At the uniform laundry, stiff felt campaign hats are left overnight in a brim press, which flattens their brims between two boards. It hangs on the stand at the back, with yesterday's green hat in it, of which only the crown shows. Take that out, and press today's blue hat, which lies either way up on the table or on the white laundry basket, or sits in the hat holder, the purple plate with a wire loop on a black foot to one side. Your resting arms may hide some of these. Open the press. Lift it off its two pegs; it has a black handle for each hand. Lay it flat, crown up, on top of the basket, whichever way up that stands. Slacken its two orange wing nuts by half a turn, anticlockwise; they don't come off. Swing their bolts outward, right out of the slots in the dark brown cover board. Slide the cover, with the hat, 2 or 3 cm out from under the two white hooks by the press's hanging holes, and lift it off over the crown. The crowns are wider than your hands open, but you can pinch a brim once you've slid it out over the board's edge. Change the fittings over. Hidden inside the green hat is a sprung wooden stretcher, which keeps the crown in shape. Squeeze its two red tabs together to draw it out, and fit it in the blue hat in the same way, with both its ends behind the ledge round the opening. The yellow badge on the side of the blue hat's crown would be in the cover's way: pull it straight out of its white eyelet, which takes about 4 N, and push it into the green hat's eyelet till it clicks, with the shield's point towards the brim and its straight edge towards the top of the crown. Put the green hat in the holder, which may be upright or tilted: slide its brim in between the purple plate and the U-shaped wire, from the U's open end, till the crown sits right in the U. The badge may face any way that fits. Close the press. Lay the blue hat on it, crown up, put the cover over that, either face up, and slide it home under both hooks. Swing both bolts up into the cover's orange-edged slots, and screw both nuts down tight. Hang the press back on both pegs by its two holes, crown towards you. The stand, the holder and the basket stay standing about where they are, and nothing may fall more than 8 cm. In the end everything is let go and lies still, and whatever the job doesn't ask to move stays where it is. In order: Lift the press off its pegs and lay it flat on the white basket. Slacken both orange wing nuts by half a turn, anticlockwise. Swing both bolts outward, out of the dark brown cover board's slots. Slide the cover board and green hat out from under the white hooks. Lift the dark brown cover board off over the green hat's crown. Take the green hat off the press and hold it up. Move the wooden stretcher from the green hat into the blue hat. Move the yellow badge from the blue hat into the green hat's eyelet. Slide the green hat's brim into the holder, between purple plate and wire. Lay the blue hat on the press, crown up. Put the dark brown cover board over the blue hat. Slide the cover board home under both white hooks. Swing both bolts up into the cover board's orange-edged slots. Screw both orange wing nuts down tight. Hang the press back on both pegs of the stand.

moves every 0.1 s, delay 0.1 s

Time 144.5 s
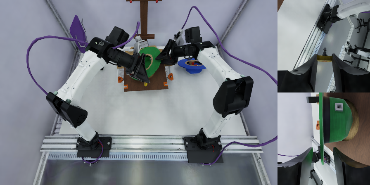C562 R520648384421550536555584502033 L504628338584553487538425446028

R500499499500500500474
hold
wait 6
R503491497498500497497 L497506509508498506490
R505482495496501495497 L494511518515496511490
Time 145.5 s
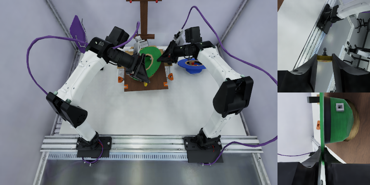C562 R520647384421550536554584502004 L504628338584553487538425446028

R508470482504502484497 L493511525523495515490
R509466469511502474497 L493507529528496517490
R511468446516500468497 L496502526527497516490
R515461427521498466497 L498502522524498515490
